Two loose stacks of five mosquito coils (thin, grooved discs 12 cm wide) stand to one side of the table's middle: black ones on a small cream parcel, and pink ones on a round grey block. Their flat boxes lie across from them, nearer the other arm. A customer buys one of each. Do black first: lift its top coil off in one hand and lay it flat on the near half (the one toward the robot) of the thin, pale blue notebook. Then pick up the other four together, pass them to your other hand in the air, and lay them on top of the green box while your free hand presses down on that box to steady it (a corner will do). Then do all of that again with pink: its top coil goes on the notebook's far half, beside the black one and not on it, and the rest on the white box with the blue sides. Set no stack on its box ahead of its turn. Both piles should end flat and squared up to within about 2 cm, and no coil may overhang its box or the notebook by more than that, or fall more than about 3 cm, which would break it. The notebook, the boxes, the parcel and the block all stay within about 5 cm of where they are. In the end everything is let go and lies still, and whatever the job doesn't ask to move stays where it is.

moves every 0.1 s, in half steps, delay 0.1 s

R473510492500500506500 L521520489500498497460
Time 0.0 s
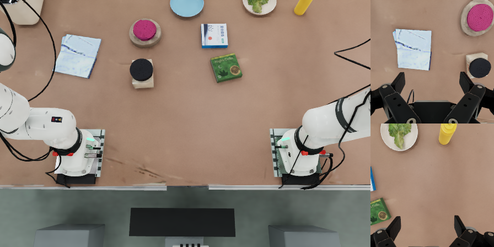C573 R649677451499600498600501493088e641609333 L384672446499600498599500489089e379608328

R445518483501500514500 L540538479500496497460
R418526475501500520500 L559554470501494496460
R425522476502500515500 L556546470502494494460
R420520469504500517500 L561546461504494493460
R414516461504502520500 L561544455505494491460
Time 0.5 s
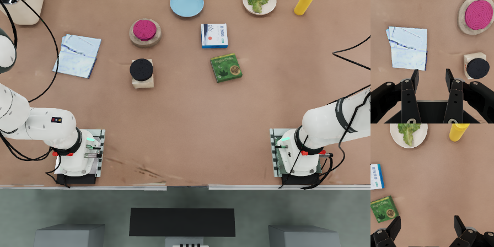C573 R641682450492600497600508494088e640609333 L390680444500600496600500490041e379608327

R405516456504502522500 L567548452505492491466
R424510459505502518500 L554538457505492494481
R422510458505502518500 L557540457505492494493
R418512457505504521500 L561542455505492491500
R408516456504504522500 L567548452505492491500
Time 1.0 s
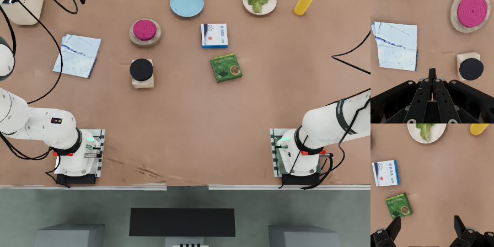C573 R627686447481598498598519495088e640608329 L399689438503600497600497493001e380607323

R425512460504504517500 L554538460504492493500
R424514459504502517500 L556540458504492493500
R418514459504502520500 L558542458504492493500
R410516457504502522500 L565548456505492491500
R427510462505502518500 L554536460504492493500
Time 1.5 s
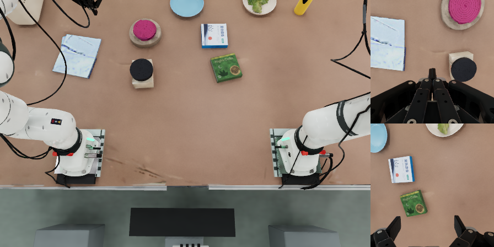C573 R612691442470595498595530495088e639607325 L410699433506600497600494495001e381607320

R427512459505502518500 L556538458504492493500
R422510458505502521500 L556538458505492491500
R412514457506500524500 L563546457505490491500
R430510462505500518500 L553536461505492494500
R430510462505498518500 L554538460505492494500
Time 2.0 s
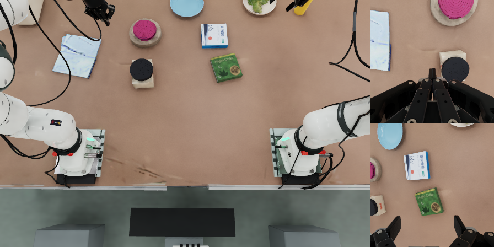C573 R597696438459591499591541494088e638607323 L420709427509600497600491498001e382606318

R425510460507498519500 L557538460504492493500
R415512460507498522500 L563544457505490491500
R433508461505500518500 L552534463504492493500
R431510460505500518500 L553538461504492493500
R427510462507500519500 L557542463504492493500
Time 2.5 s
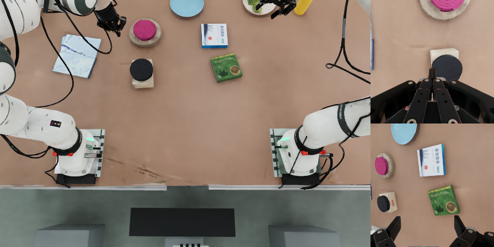C573 R582701433449586499586551494088e637607322 L430719420512599498599488501001e384606318

R417512461507500522500 L564548461504490493500
R434508463507500517500 L553540467504492493500
R433508464505500518500 L555546468502492491500
R427508465507500519500 L558552471502490491500
R420512464507498522500 L565560469501490490500
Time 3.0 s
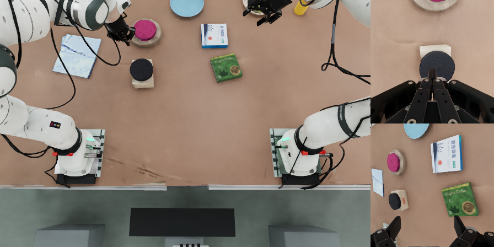C573 R570704429440580500580560495088e637607321 L439726415515599500599485503001e385607318

R436512470507498517500 L555550474501492493500
R433516470504500517500 L556554473501492493500
R428518473505500518500 L555558474501492493500
R419522474505500521500 L559562472501494493500
R432522480504500517500 L551554476501494496500
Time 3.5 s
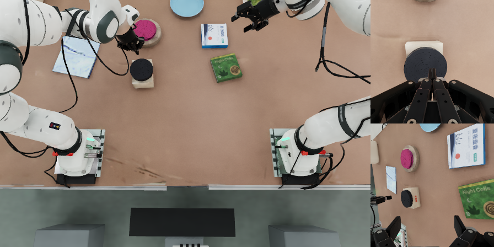C573 R555707423430571502571570497088e635607322 L449737409518598501598482506001e388608323

R438522482504500514500 L544552480500496497500
R447518488502500513500 L536546484
R453514490503500511500 L529542488
R458512490503500511500 L525536490
R464510492503500508500 L521530492
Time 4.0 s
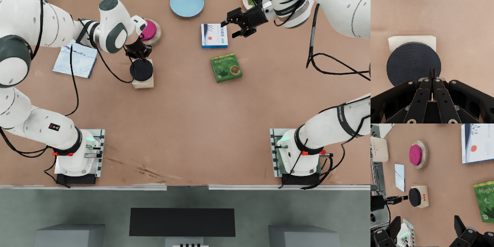C573 R545711420425566501566575497088e633607324 L455746406519598500598481507001e391610329

R468508493505500507500 L518524495
R473506495503500505500 L515520495
R474504496503500505500 L514518496
R474504496503500505500 L514518496
R476504497505500507500 L512518495
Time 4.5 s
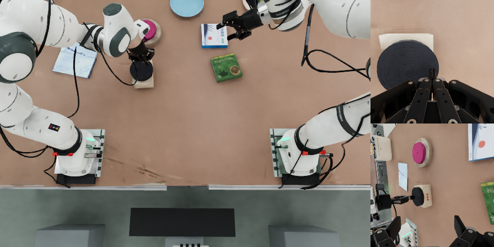C573 R541712419423564501564577497088e632608326 L457750405520598500598480508001e392611332

R480504498503500505500 L511516497
R484504500 L507510498
R489502501 L506506500
R490498502 L504502501
R490496502 L504500501
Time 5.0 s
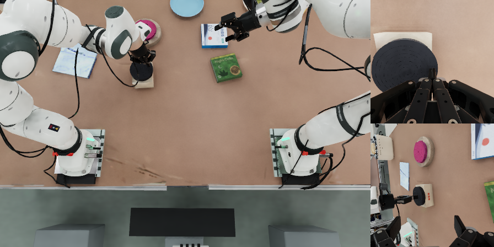C573 R539713418422562501562578497088e631608327 L458752404520598499598480508001e393611334

R490496502 L504500501
R492498503
R493498502
R497500503
hold
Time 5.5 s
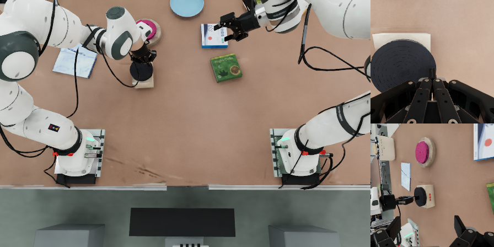C573 R538713418421562502562579498088e631608327 L459752404519598501598481508001e393611334

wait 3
L496506499
L491512498
L493518499
L494522500
L496522502
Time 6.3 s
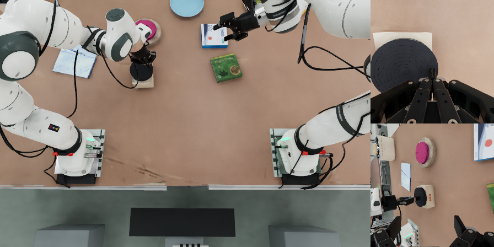C573 R538713418421562502562579498088e631608327 L458753403519598501598481508001e393612334

L497522503
L497522503
L497522503
L497516503
L496514502
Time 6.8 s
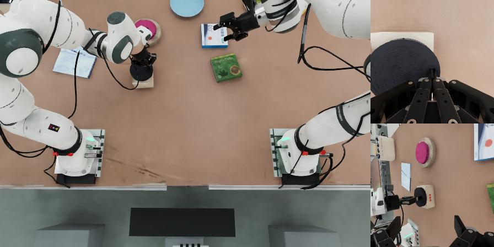C573 R538713418421562502562579498088e631608327 L458757403519598502598481508001e394613336

L496514502
L496512502
L496512502
L496512502
L496512502
L496512502
L496512502
L496512502
L496512502
L496512502
L496512502
L496512502
L496502502
L496492502
L507488501
L519482503
L544482504
L570484506
L568490507
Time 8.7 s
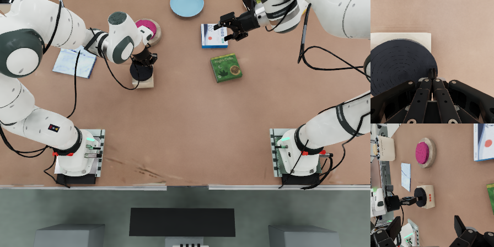C573 R538713419421562502562579498088e631608327 L461756404519598503598481508001e395613337

L557500508
L530518511
L512530513
L502536515
L502538515
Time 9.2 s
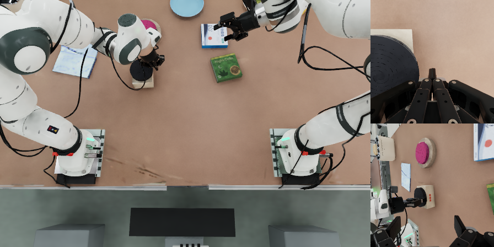C573 R538713419421562502562579498088e631608327 L468759403519598501598481508001e398615341

L501524514
L499508513
L489494512
L479486511
L469484510
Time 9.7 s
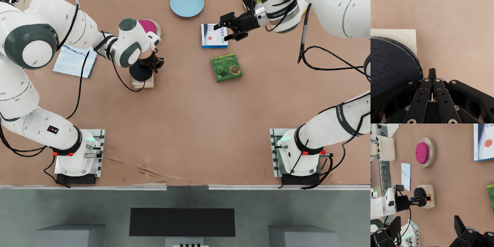C573 R538713418421562502562579498088e631608327 L466765403519598501598481509001e399618345

L461484508
L462484506
L468482503
L474482499
L477482496
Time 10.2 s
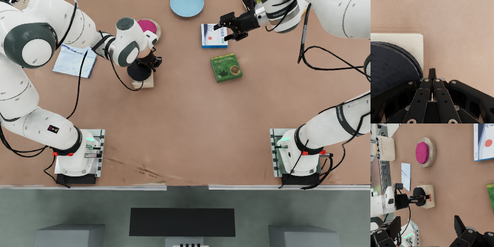C573 R538713418421562502562579498088e631608327 L464765405519598502598481509001e398618345

L481480494
L483478495
L493468496
L501460496
L501448496
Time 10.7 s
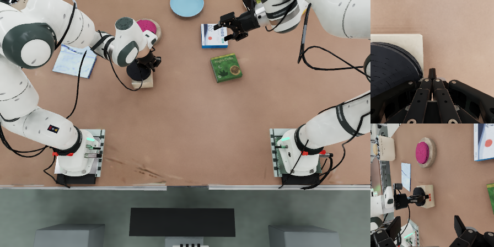C573 R538713418421562502562579498088e631608327 L463764405519598502598481509001e397617344

L498440493
L491448492
L485458490
L482470490
L487480488
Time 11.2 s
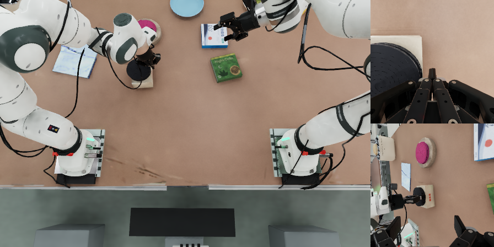C573 R538713418421562502562579498088e631608327 L462759405519598503598481509001e396615341

L492482488
L498480490
L498480490
L500480492
L498480493
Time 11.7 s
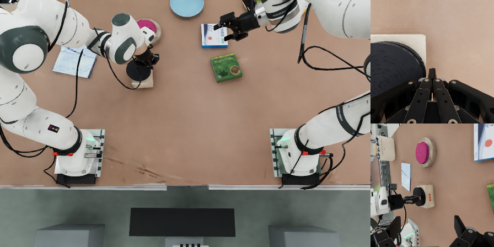C573 R538713418421562502562579498088e631608327 L461759405519598502598481509001e396615340

L498484496
L498492496
hold
hold
L501504501
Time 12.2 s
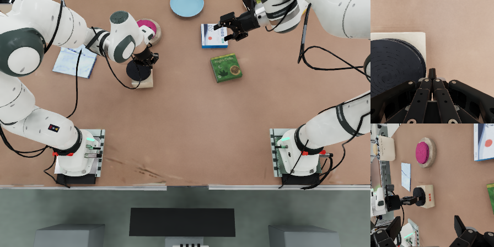C573 R538713418421562502562579498088e631608327 L461757404519598501598481508001e395613337

L503504503
L503502503
L503502503
L503502503
L503502503
L503502503
L503502503
L503502503501500499540
L503500503501500499540
L503500503501500499540
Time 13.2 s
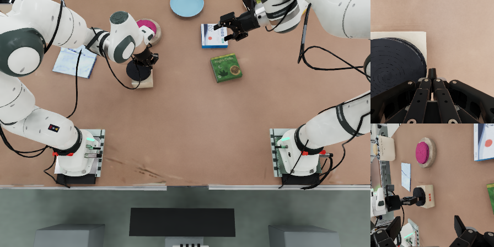C573 R538713418421562502562579498088e631608327 L461757403519598501598481508009e395613337

L502500504501500499540
L502500504500500500539
L502500504500500500526
L502500504500500500513
hold
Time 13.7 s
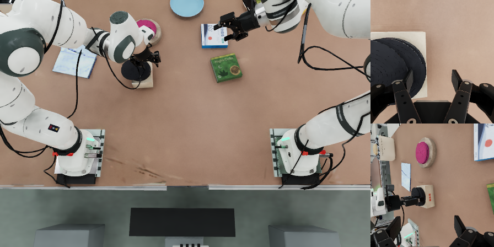C573 R538713418421562502562579498088e631608327 L461757404519598501598481508067e395613337

hold
hold
hold
L493466502500500494460
L484434500501500490460
L459434495503500476461
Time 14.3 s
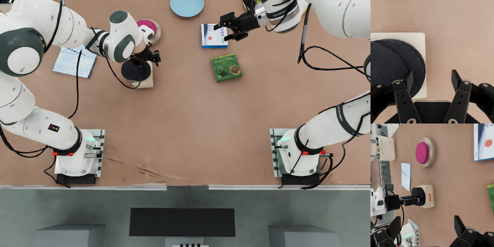C573 R538713418421562502562579498088e631608327 L461755404521598501597479508057e394613337

L440444487504500469478
L434466478504502474494
L419484471504502471500
L417490469504500466500
L415490470504500456500
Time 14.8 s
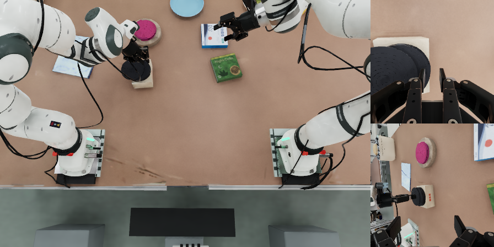C573 R538713418421562502562579498088e631608327 L454749406541591503591459508027e390610330

L408490471504502453500
L406486476504500450500
L409482478504500447500
L414480480505500446500
L418482478505500446500
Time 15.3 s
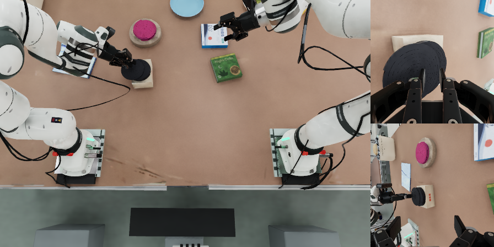C573 R538713418421562502562579498088e631608327 L436749404570571505571430505027e383609330

L422486479504498445500
L425494479502498446500
L428502482501498445500
L428510479500502446500
L437526481498504451500
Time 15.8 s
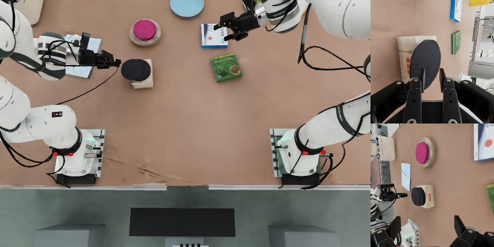C573 R538713418421562502562579498088e631608327 L422747402588546510546411503027e373612338

L443540486499506456500
L465562488498508466500
L488574487496510475500
L513560485495510485500
L530538484495510490500
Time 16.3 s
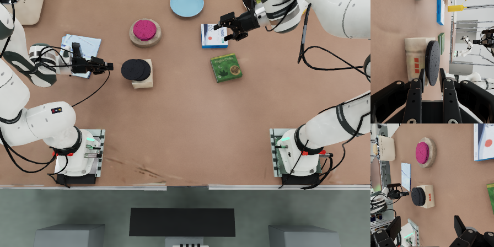C573 R538713418421562502562579498088e631608327 L413755402596525513525403501027e361623355

L539514486495510493500
L546496487497508497500
L548490492497506497500
L546492490
L541494491
